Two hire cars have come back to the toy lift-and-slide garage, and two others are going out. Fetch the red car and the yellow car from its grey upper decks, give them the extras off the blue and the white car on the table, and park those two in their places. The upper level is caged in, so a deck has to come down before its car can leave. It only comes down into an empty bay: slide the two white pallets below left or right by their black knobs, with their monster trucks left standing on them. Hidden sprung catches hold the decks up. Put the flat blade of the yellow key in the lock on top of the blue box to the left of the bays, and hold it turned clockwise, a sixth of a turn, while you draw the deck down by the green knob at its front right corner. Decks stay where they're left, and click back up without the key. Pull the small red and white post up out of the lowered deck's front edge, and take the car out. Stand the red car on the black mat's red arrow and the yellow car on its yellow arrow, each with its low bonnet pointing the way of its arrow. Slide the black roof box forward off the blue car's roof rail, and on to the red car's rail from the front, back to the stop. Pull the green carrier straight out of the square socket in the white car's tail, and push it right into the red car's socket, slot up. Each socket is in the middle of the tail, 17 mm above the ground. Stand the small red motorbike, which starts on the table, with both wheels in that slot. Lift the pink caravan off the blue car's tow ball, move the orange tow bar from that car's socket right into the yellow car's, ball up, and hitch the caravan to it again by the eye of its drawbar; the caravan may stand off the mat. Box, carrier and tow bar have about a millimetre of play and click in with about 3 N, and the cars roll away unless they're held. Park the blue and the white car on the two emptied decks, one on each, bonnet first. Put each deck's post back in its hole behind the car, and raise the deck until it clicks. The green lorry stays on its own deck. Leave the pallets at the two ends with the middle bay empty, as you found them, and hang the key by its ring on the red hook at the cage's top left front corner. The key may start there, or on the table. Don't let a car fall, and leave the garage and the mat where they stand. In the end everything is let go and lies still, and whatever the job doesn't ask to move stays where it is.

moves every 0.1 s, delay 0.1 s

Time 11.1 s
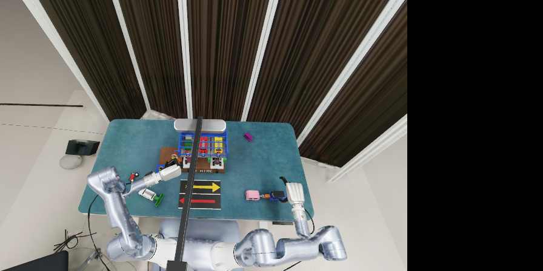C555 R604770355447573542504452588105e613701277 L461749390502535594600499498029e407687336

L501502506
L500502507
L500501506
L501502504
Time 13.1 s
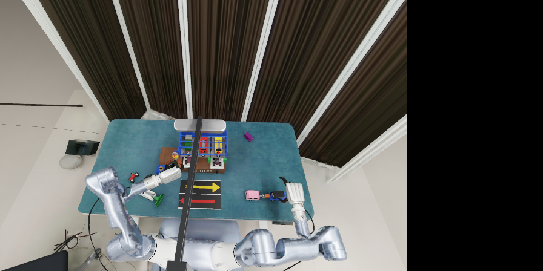C555 R604770355447573542504452588105e613701277 L461749385502540592600494500039e405686336

L493498489488495487488
L493498494488495487500
L494498496488495487500
L494497498488495488500
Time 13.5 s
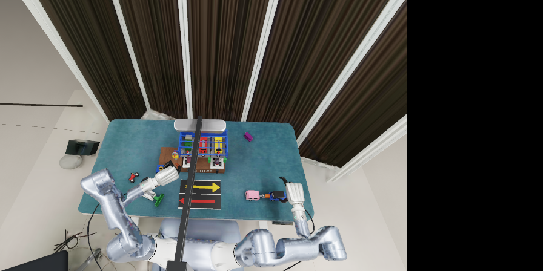C555 R604770355447573542504452588105e613701277 L458748380505556583597477509034e401686333

L494498498488495487500
L494498499488494487500
L494499498488494487500
L495498499488495488500
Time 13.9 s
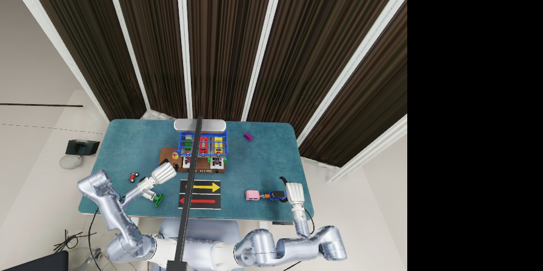C555 R604770355447573542504452588105e613701277 L456748379511569571590462522034e399686332

L495498500488495488500
L495498501488494488500
L495499501488494487500
L496499501488494487500
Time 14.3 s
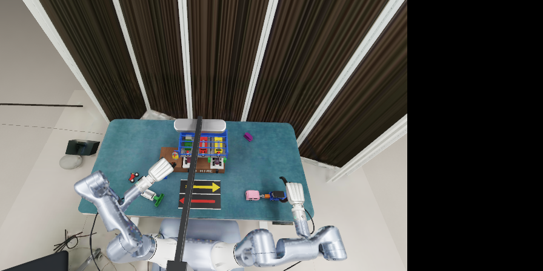C555 R604770355447573542504452588105e613701277 L454747379520579558580452537034e397685330

L496499501487494488500
L496499502487495488500
L496499503488495489500
L497500502488494489500
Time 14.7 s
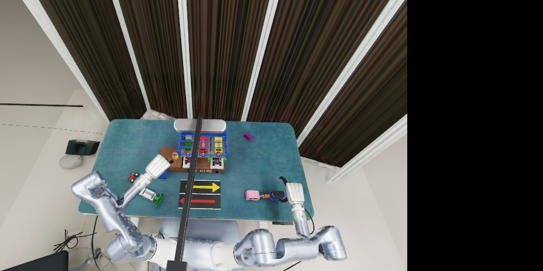C555 R604770355447573542504452588105e613701277 L453747379531584543567448553034e396683329

L497500502487494488500
L497499503487495488500
L496499504488494489500
L498499504488494488500
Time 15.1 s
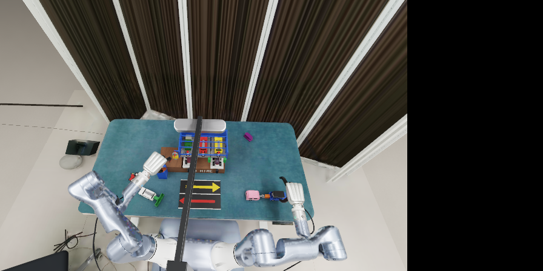C555 R604770355447573542504452588105e613701277 L452747380544585529553449568034e395679327

L499500504487495488500
L498500505488495488500
L498499505488495488500
L498500506487495488500
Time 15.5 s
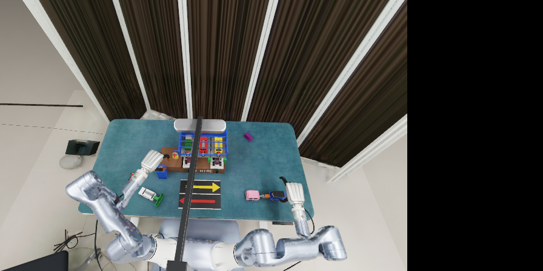C555 R604770355447573542504452588105e613701277 L451747382557580517538456581034e395676326

L498500507488495488500
L499500508488495488500
L498500508488495488500
L499500510488496489500
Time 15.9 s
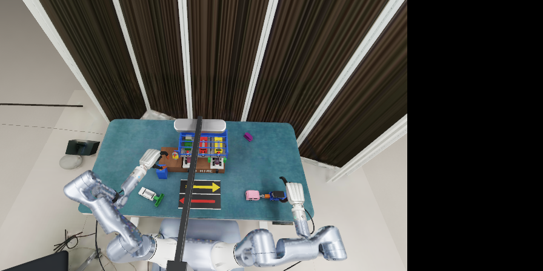C555 R604770355447573542504452588105e613701277 L451747384571570507524467591034e395673325

L499501510488496488500
L500500511489496488500
L499501511489495488500
L500501512488495488500
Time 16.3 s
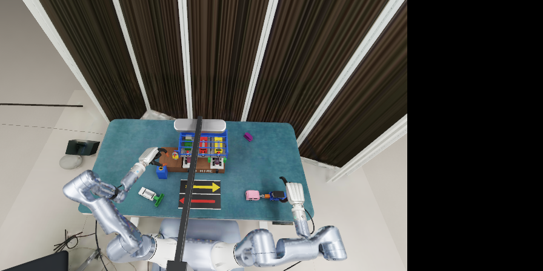C555 R604770355447573542504452588105e613701277 L450747388583556500512481597034e396671324

L501502511489496488500
L501501507494498493500
L504502504496499497500
L506502503496499497500
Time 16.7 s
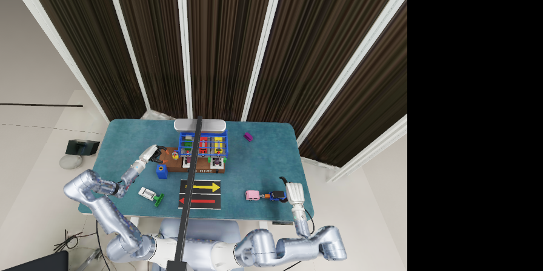C555 R604770355447573542504452588105e613701277 L451748392590544498505493600034e396671325

L507502504497499496500
L507503504497499496500
L507503503497499496500
L505501502498500497500
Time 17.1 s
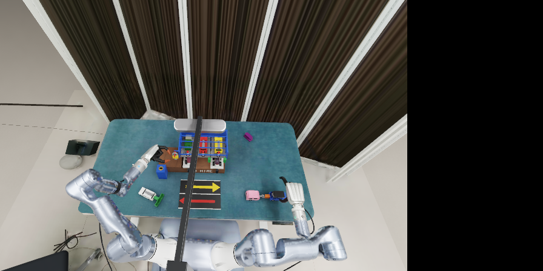C555 R604770355447573542504452588105e613701277 L453749393592539498503498600034e397672326

L502500501
hold
hold
hold
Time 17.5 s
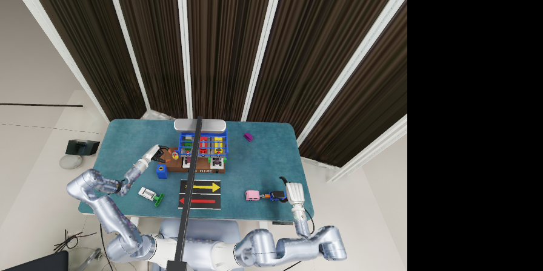C555 R604770355447573542504452588105e613701277 L454749393593537497503500600034e397673327

L509504502
L518507502
L518506501
L512504501
L507502501
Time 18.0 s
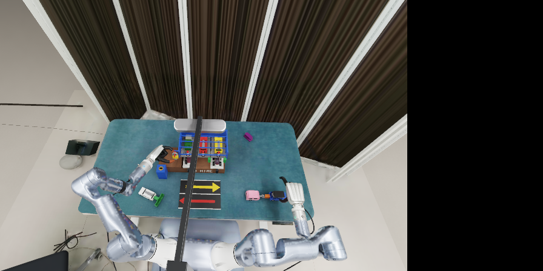C555 R604770355447573542504452588105e613701277 L459751394593538497504499600034e399675329

L505501501
L502500500500499500469
L501500500500500500469
L501499500500500500493
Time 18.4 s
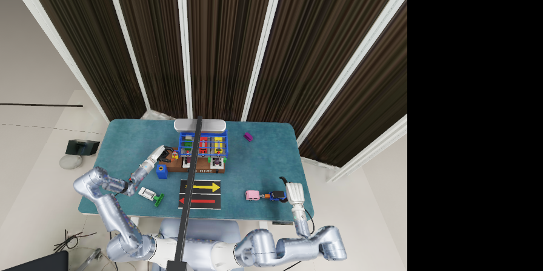C555 R604770355447573542504452588105e613701277 L461752394593538497503500600012e400676330

L500500500500500500493
L500500500500500500493
L500497500
L500494500
